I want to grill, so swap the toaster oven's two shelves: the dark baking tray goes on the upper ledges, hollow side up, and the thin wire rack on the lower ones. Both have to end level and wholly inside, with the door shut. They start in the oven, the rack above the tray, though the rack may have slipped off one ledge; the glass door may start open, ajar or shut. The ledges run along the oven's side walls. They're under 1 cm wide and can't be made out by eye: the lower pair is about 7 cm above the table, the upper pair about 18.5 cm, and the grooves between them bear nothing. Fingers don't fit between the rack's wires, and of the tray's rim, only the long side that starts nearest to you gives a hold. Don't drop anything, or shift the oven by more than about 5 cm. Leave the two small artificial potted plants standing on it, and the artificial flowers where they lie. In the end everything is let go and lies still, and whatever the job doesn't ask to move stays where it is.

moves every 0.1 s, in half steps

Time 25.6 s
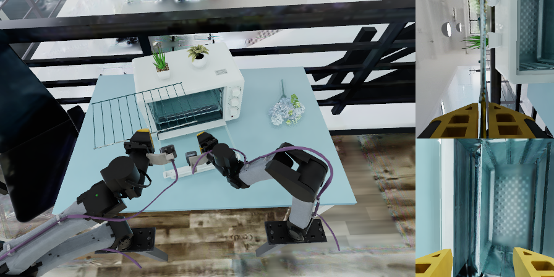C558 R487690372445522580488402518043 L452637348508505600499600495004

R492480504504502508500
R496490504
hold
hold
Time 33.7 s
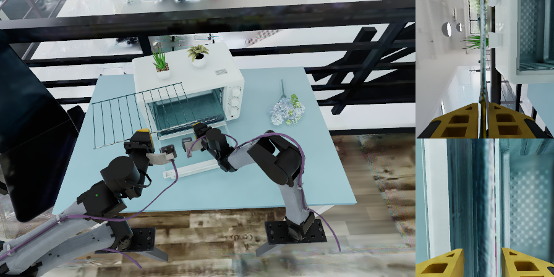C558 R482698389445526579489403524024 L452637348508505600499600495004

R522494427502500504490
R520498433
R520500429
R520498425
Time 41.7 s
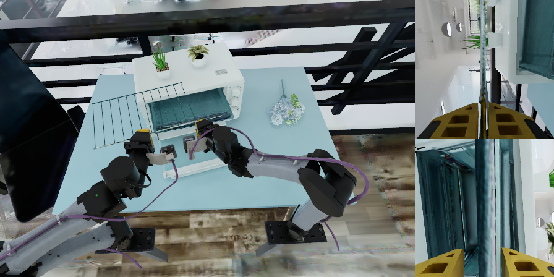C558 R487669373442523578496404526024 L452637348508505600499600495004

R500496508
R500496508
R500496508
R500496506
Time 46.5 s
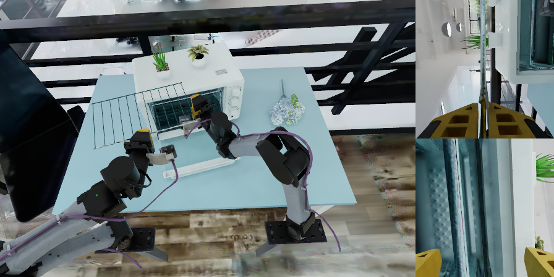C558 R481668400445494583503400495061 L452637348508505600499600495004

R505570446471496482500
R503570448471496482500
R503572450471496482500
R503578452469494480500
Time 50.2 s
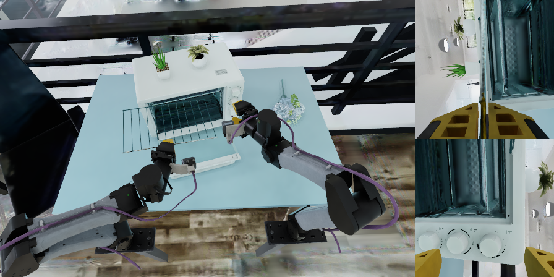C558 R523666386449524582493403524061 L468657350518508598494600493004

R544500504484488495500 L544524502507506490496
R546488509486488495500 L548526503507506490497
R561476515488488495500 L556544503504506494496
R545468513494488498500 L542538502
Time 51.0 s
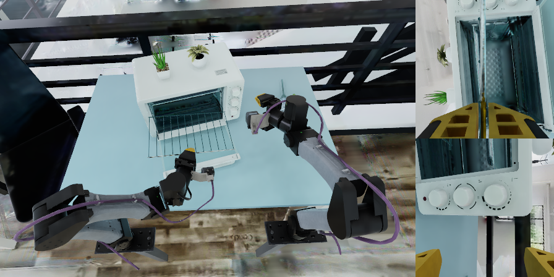C558 R544663391450536579492407537061 L485674351526510596491599492004

R544474506492486496500 L526536505502500496496
R550480507488484495500 L519532511502502494496
R567474512488486495500 L523542513502504496496
R575480516486488495500 L521546515500506500496
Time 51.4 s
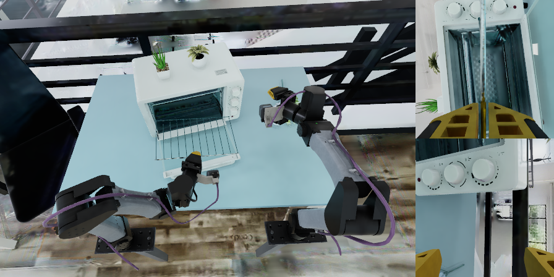C558 R555657392450538578490408539061 L489682352527511596490599491004

R569498514480486495500 L517538517500506500496
R565506512478484497500 L511526519502506498497
R540510504482484499500 L502514528502504496496
R512512499486484501500 L498508536
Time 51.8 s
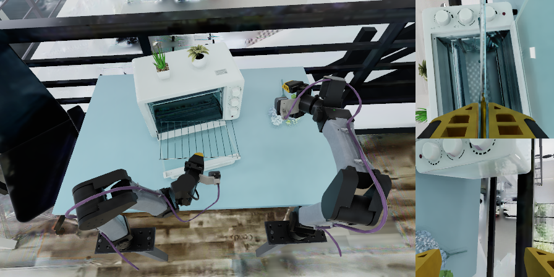C558 R567655395451545575488411545061 L490688355530513595489599490004

R492516494490484501500 L494498542
R490510499494488502500 L496494544
R492506504496488502500 L500492542
R494504506498490502500 L504490544504504498496
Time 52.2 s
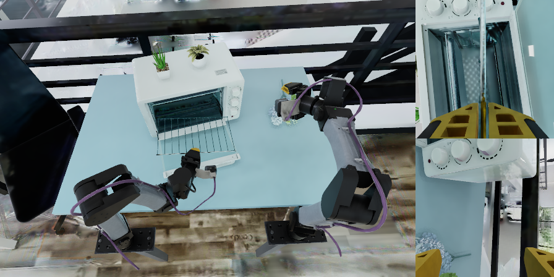C558 R566656394449546572487413547061 L486689361528514595489599489004

R496504506498492502500 L504486536504500498496
R498504502 L502482528506498496496
L499482520506494496496
L495484518506490498496
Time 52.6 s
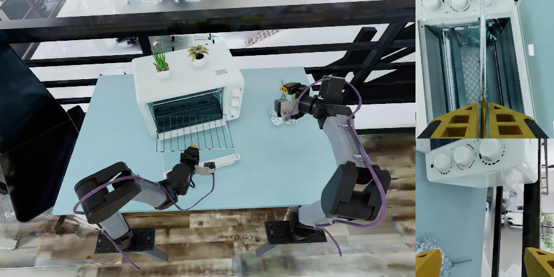C558 R565656394446547570486413547061 L485689364527514595489599489004

R504498502 L491484518506486498496
R504500502 L485484519506482498496
L481484521506480498496
L479484521504478496496
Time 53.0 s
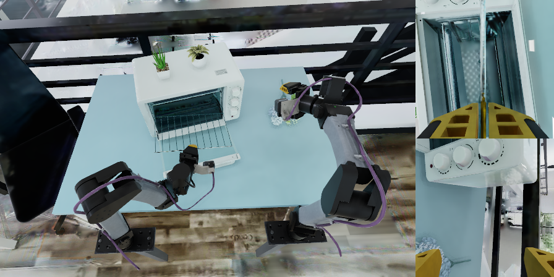C558 R565656394446546570486413547061 L484689364524513596489599489004

L482486527504482496496
L484486533504482498496
L484490539504482498496
L484492541502482500496
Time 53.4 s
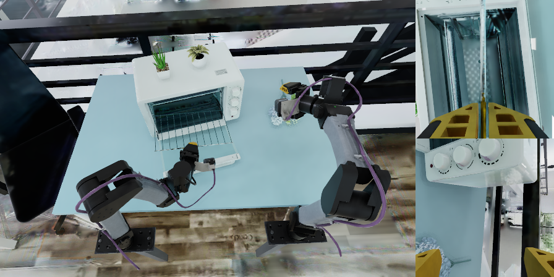C558 R565656394446547570486413547061 L484688366522512597491599490004

L485494545502484500496
L487496547502484500496
L489502549502486500496
L491506546502488500496
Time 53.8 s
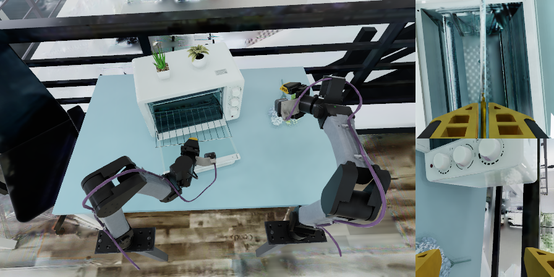C558 R565656394446547570486413547061 L484688372519511597492599490004

L494504542502490498496
L494498536502492496496
L496494534504492492496
L498492532505494490496
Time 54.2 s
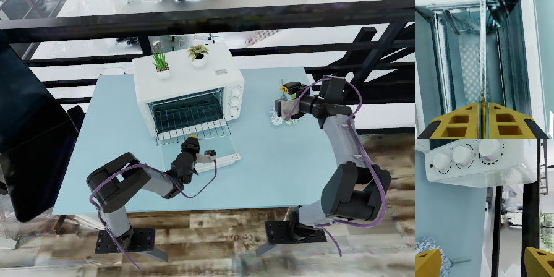C558 R565656394446547570486413547061 L484690376518512598491599489004

L500494532505494490496
L500492530507494490496
L501488526507496488496
L501486520507496490496
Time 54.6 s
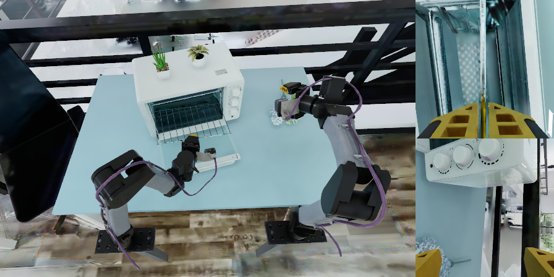C558 R565656394446547570486413547061 L484691378517512598492599489004

L501484516505496490496
L503484514505496490496
L503484514505496490496
L503484514504496492496
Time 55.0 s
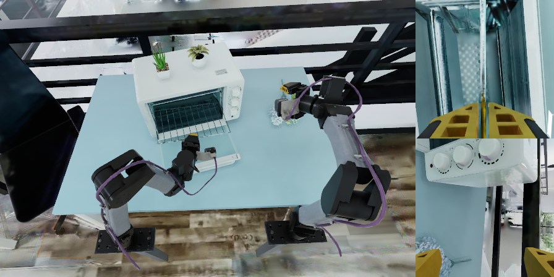C558 R565656394446547570486413547061 L484690379517511598494599490004

L501486512504496492496
L498494508
L498498504
hold
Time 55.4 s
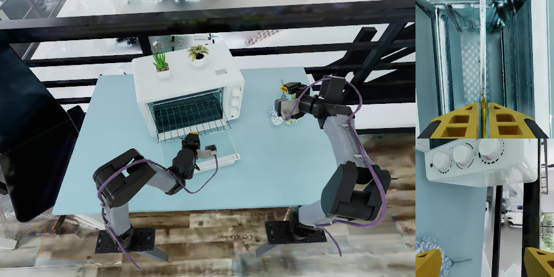C558 R565656394446547570486413547061 L484689380516510598496600491004

hold
hold
hold
hold
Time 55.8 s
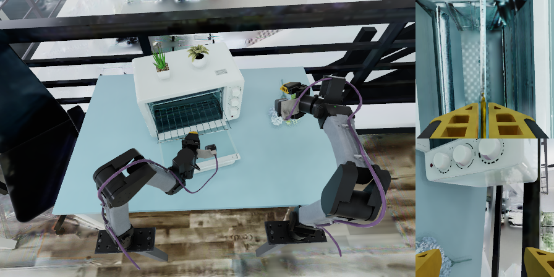C558 R565656394446547570486413547061 L484689380515509598497600491004

L495506514
L492510530498500498496
L487518553
L482526569496502496497
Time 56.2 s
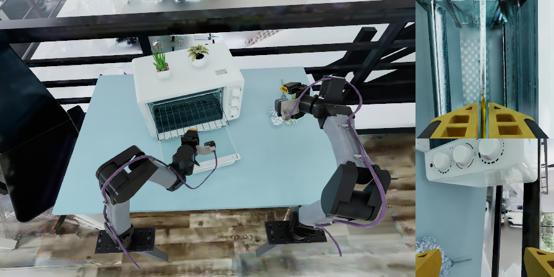C558 R565656394446547570486413547061 L483690384514509599498600491004

L480532577494504494496
L480534579494504494496
L482530573494504494496
L482528567494504496496
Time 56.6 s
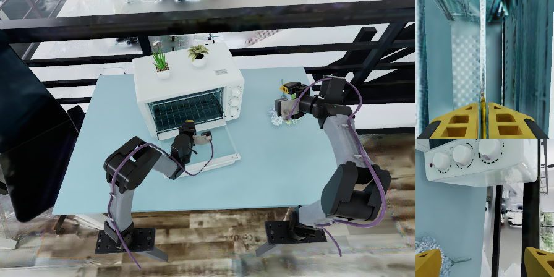C558 R565656394446547570486413547061 L479694399514509599503600491004

L487526551492506498496
L490528541492504502496
L492532534490504503496
L492534534490504503496
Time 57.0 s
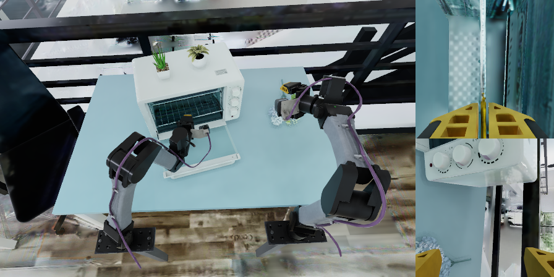C558 R565656394446547570486413547061 L477695407514508599505599491004

L492536534490506503496
L492534536490506503496
L492532536490506503496
L492532536490504503496
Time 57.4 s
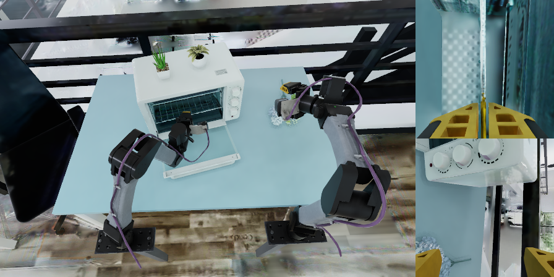C558 R565656394446547570486413547061 L475696413515509599506599490004

L492532534490504503496
L492534534490504505496
L495532522490504505496
L499528510490504505496
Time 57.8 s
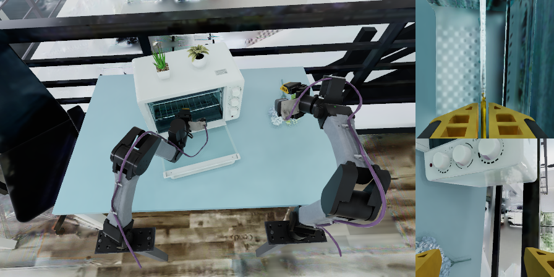C558 R565656394446547570486413547061 L474698418514510598506599489004

L500524502482506503514
L500518504474506503514
L500514504468506500530
L502508502464506498519
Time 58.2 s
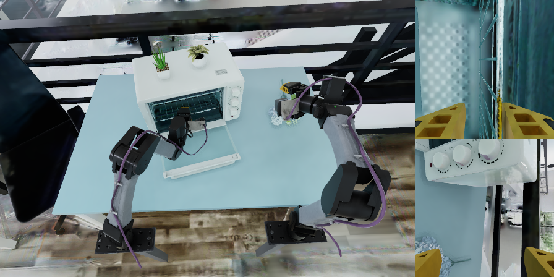C558 R565656394446547570486413547061 L473702420514519597505598480031

L504502496462506496513
L506500494460508494500
L504508492460508492505
L505518490459508490500
